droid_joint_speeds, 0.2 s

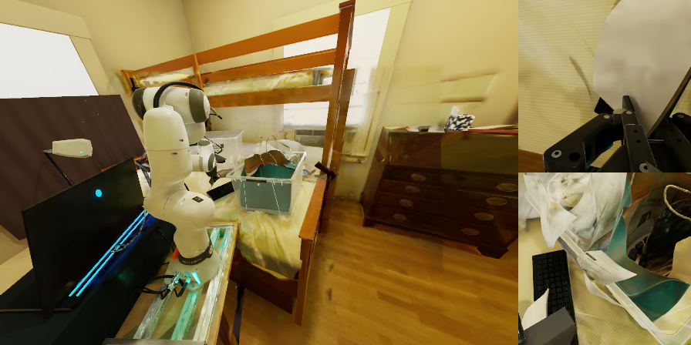R joints 70 11 29 -144 1 176 -148, 554 99 132, 37 15 -92, -39 -87 -30, 9. Camera -380 -303 661, 88 7 -46, 3 -100 -8

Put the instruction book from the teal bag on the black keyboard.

[-0.54, 0.42, 0.38, -0.21, -0.26, 0.80, 0.10, 1.00]
